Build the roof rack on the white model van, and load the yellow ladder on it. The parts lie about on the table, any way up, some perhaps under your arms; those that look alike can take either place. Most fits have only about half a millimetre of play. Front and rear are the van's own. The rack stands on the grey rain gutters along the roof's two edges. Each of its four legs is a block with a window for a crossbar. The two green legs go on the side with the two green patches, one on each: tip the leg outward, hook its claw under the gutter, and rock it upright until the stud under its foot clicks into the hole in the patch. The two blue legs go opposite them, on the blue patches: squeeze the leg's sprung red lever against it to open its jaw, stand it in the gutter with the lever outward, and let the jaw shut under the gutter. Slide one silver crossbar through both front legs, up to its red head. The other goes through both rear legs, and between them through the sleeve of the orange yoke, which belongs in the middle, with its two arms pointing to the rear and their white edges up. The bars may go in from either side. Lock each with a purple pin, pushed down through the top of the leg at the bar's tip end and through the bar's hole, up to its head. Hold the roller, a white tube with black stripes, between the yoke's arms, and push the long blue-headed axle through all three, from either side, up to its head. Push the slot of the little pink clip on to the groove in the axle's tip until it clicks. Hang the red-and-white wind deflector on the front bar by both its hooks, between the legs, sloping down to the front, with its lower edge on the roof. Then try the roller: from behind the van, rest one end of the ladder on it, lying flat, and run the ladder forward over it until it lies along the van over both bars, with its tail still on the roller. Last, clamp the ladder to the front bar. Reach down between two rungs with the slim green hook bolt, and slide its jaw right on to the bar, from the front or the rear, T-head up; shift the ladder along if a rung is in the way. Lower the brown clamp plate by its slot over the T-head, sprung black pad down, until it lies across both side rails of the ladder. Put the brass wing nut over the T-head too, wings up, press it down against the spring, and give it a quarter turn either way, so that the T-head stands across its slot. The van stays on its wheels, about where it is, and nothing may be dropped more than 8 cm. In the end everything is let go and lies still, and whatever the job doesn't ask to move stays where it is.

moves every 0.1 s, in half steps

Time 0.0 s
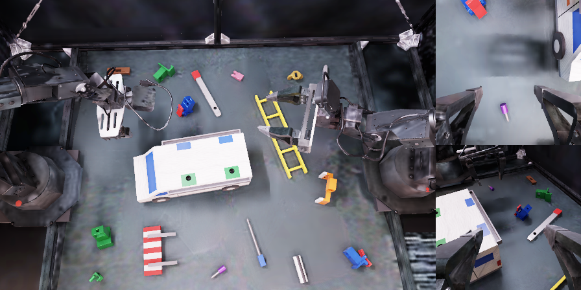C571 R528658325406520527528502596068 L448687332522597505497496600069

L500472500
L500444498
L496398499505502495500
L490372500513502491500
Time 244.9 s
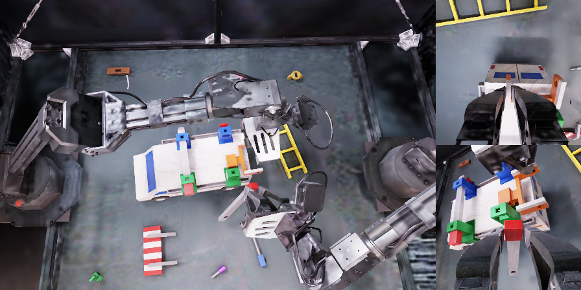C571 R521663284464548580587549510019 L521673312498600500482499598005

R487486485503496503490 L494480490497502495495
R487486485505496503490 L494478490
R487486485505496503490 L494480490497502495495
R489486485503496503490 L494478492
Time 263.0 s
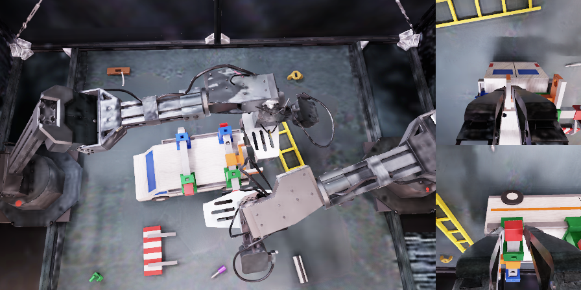C571 R514670280497597526401501484019 L521669311500600498483502599005

R498498516 L503498495
R498498516 L502498492
R499498514 L501500494
R498496516 L501498494
R498496516 L501498494
R499498514 L501498494
R497496512 L501498496
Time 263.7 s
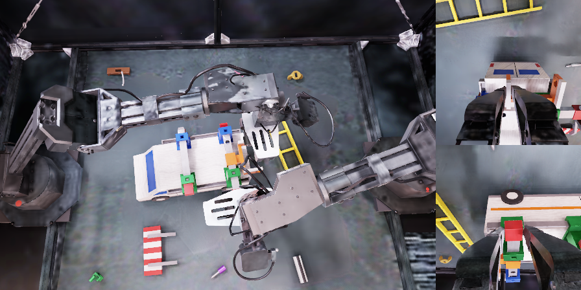C571 R514670281496597525401501484019 L521669311500600498483502599005

R500498510
R498498508 L501500496
R499496506
R499498504
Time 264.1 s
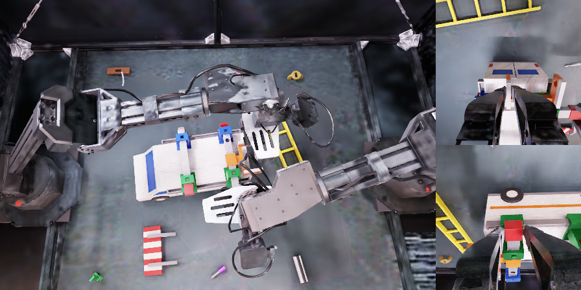C571 R514670282496597525401500484019 L521669311500600497483502599005

hold
hold
hold
R502500500 L500500502502500500514
R501500502 L500500502502500500510
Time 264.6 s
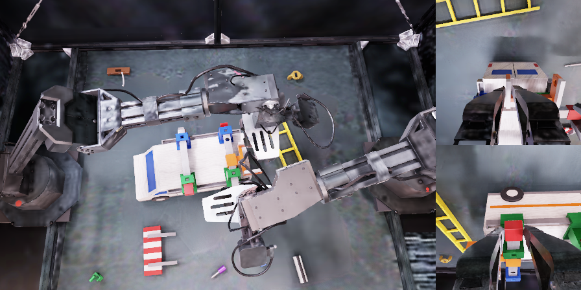C571 R514670282496597525401500485019 L521669311500600498484502599011

R501500502498500500518 L500492500500500500507
R501500502498500500518 L500484502
R502502492498500500514 L500470502
R502500482 L500464502
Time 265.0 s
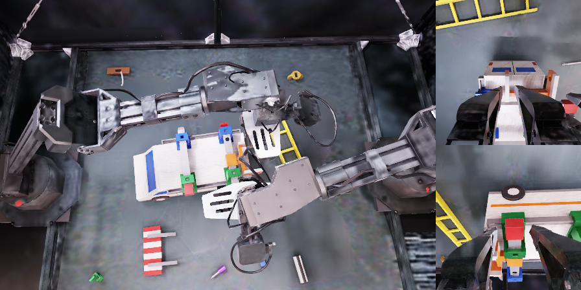C571 R514671283497597525401501486035 L521665311501600498484502599015

R502500476 L499468504
R502502474 L499476504
R502502474 L501482504
R500502475 L499490504
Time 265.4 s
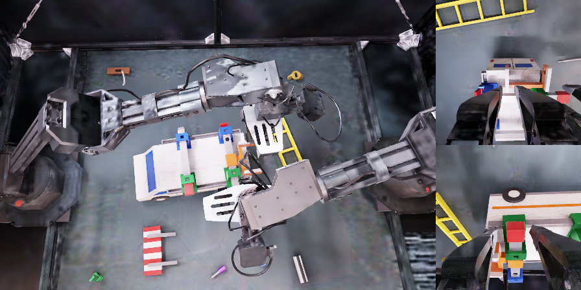C571 R514671282497597525401501486035 L521659311501600498484502599015

R500502475
R500502473 L501504504
R501504471 L501506502
R499504471 L501508502
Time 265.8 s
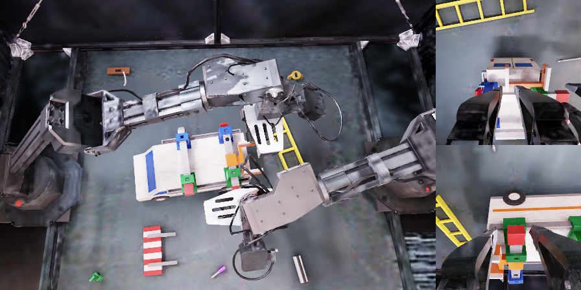C571 R515671280497597525401501486035 L521659311501600498484502599015

R499504469 L501506502
R499504471 L501504502
R498502475500498500464
R495500478500498502464
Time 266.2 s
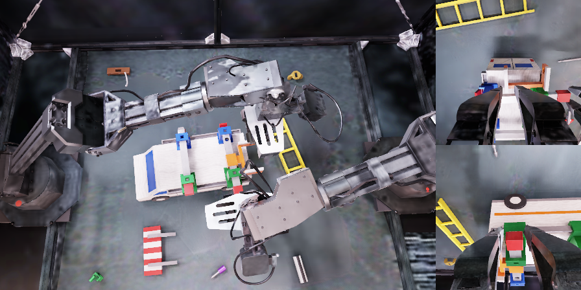C571 R515671279498597525401502486020 L521659311500600498484502599015

R495500480500498502478
R496500483500498502481
R496500483500498502481
R498500483500496502481
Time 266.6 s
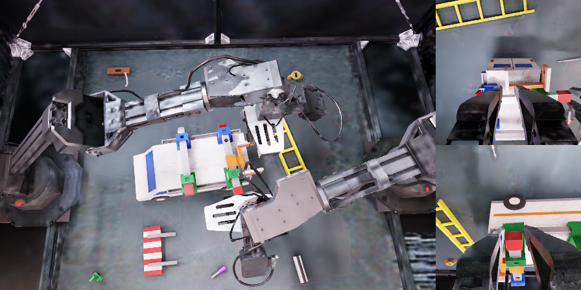C571 R515671278498597525401501486019 L521659311500600498484502599015

R499500489
R499500487
R499500489
R499500489
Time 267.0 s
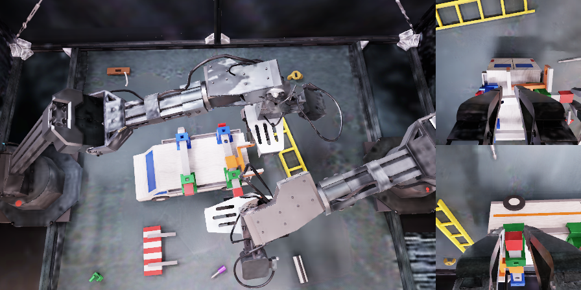C571 R515671277497597526401501486019 L521659311500600498484502599015

R499500494
R499502496
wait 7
R501498504
R502496509
R501494515
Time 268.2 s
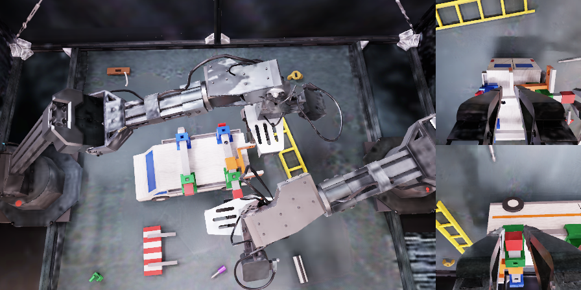C571 R515671277497597525401501485019 L521659311500600498484502599015

R501494521
R500494527
R499496531
R500496535
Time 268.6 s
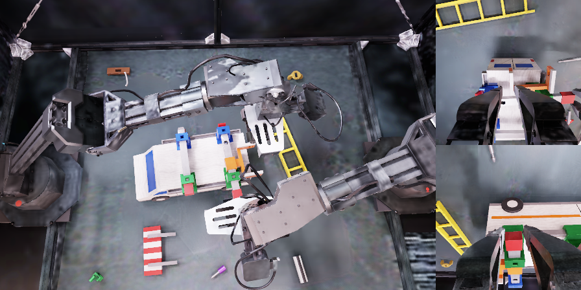C571 R515671277497597524401501484019 L521659311500600498484502599015

R498496541
R500496543
R500500500500500500490
R500500500
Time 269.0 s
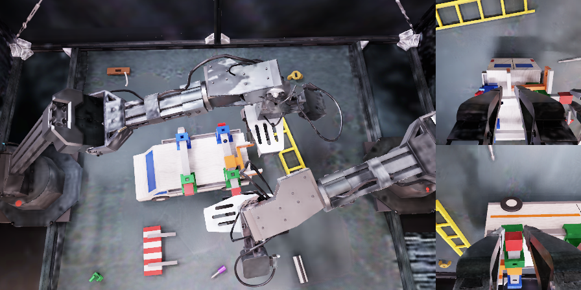C571 R514671277496597523401500483019 L521659311500600498484502599015

hold
hold
R502500492500500500529
R504500484500500500529
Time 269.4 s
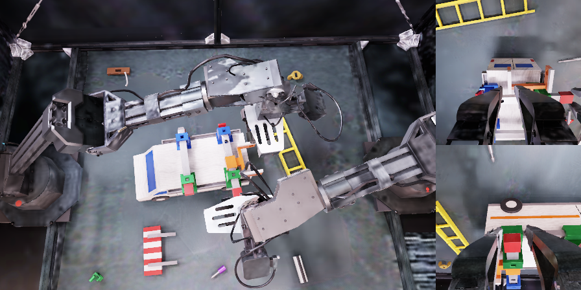C571 R514671277496597523401500483024 L521659311500600498484502599015

R504498483502500500523
R502496492502504500506
R500496500
R501496502
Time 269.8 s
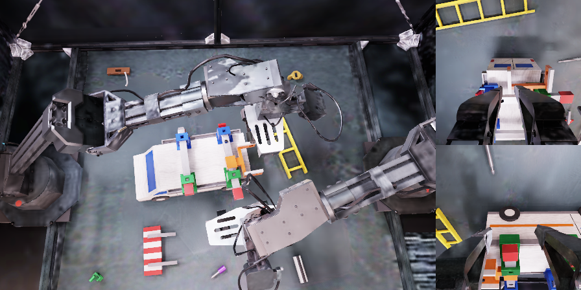C571 R515672271495597522402500481047 L521659311500600498484502599015

R502496500
R501496502
R502498509
R501496513
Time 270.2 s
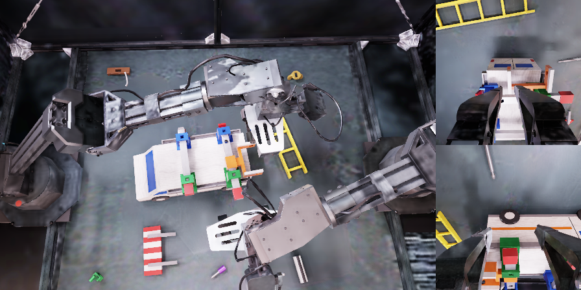C571 R515672269495597522402500481047 L521659311500600498484502599015

R500496516
R500498516
R500496518504504499500
R498496516
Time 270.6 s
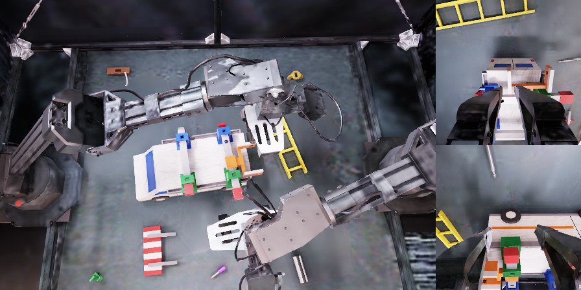C571 R516672270496597522402500481047 L521659311500600498484502599015

R497498512
R498500510
R499500506
hold
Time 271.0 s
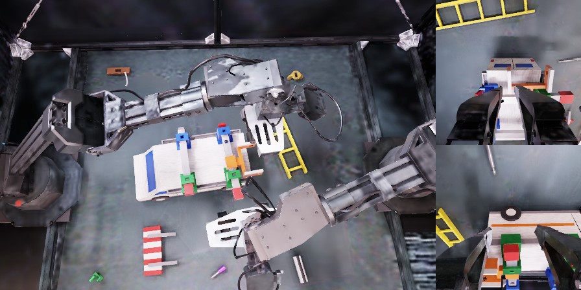C571 R515671271496597523402500482047 L521659311500600498484502599015

hold
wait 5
L496472501500500498500
L492446498501500494500
L488426499503500488500
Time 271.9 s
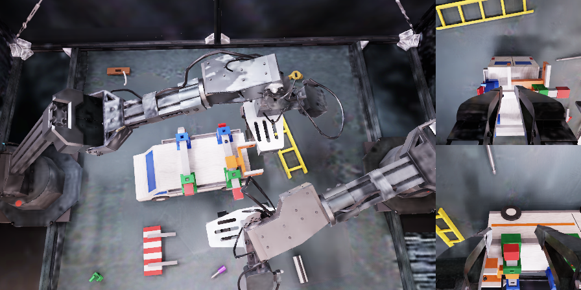C571 R515671271496597523402500482047 L521655311501600498484502599015

L480420499503500486500
L476402498503500480500
L480422497502500484500
R495476503500500502500 L468414496504500483500
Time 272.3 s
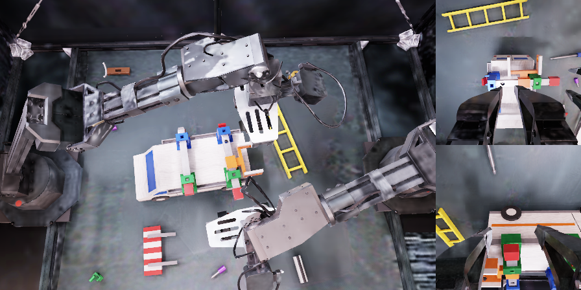C571 R515671271496597524402500482047 L518643310509600499484502599015

R489450510497502503500 L454396493505500479500
R469434536496502509500 L438374493505500472500
R452424560494500515500 L430372491505500470500
R454436571496500516500 L432394492504500474500
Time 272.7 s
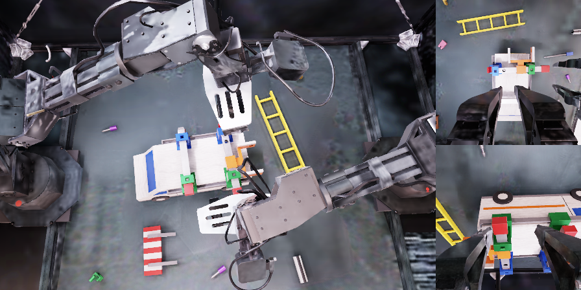C571 R510663278493597522401496483047 L508623309524597502484502599015

R464448571497500512500 L438418493505500479500
R469458567500500510500 L442432492504500483500
R479468544500500508500 L460456494503500488500
R487476546501500506500 L458460494503500488500
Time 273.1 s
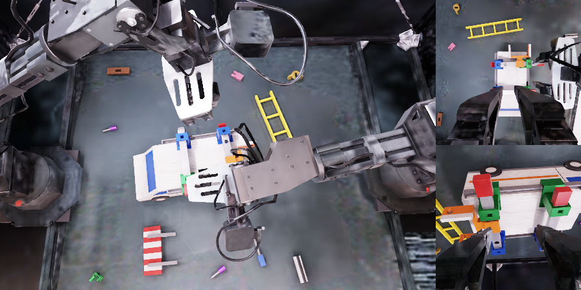C571 R505658289490597522401493485047 L499612309534594504484502599015

R490480555 L450458494503500486500
R491482570 L440448491502500482500
R494484556 L456464493503500486500
R503494554502500500500 L454470493503500486500
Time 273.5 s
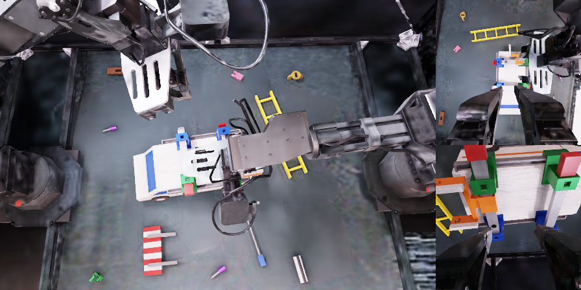C571 R504657299489597523401492485047 L491603308543590505484502599015

R511504556503498495500 L448470493503500486500
R515508565504498493500 L436462491502500484500
R512506552 L454476493503500488500
R516520545501500494500 L454484493503500488500
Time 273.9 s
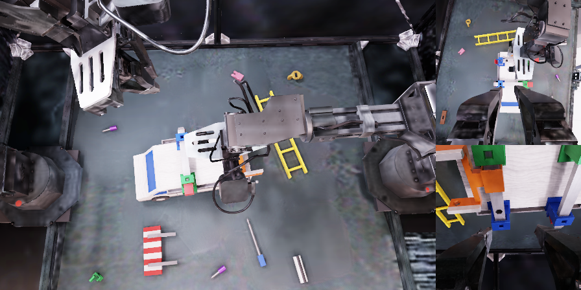C571 R505659309493597525401496485047 L480596307552585507483502599015

R517536539501498494500 L447486491503500488500
R518546544500498492500 L435478488504500484500
R514532534 L456490493502500490500
R512516519 L456496493502500490500
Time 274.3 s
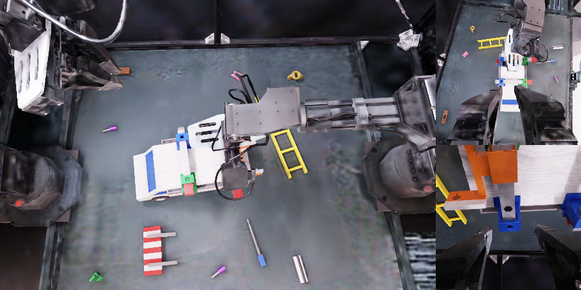C571 R507665316496597525401499486047 L469590305560579509483501599015

R507510504 L449500491501500488500
R507504498 L438496491504502484500
R507504498 L456502493502500490500
R505502497 L468510494502500492500
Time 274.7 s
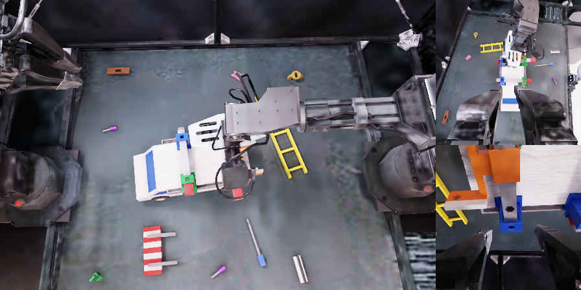C571 R507666316496597525401499486047 L459587304568573510483502599015

R505504497 L475516494501502494500
R502502499 L479516495501502496500
R503500497 L484516496500500498500
L492518498502500500500
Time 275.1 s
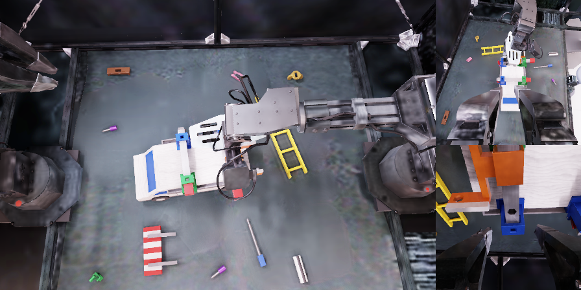C571 R507667316497597525401501485047 L451586303573568511483502599015

R500496498 L499518498502502500500
R500496498 L502520499
R500494500 L506520499500502502500
R500496500 L508520500
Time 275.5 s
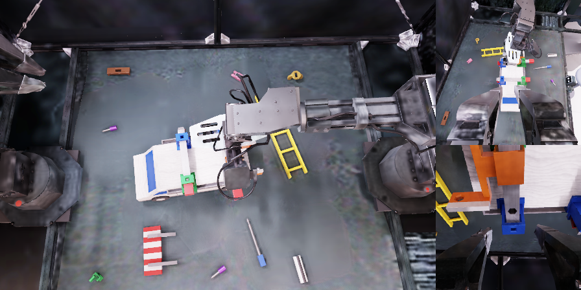C571 R507666316496597525401500485047 L448586302575565511484502599015

L508520502
L508520502501500504500
L512520503
L516520502
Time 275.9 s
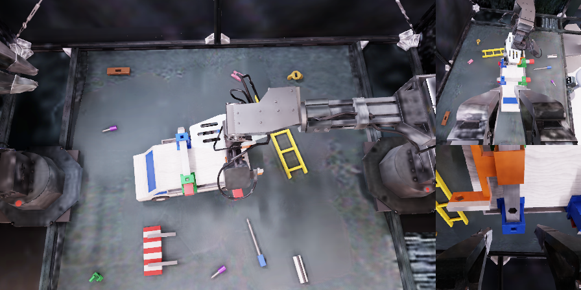C571 R508666316496597525401500485047 L446586302576564512483502599015

L520520501501502506500
L520522501501500506500
L520520501499500506500
L516516500501502506500
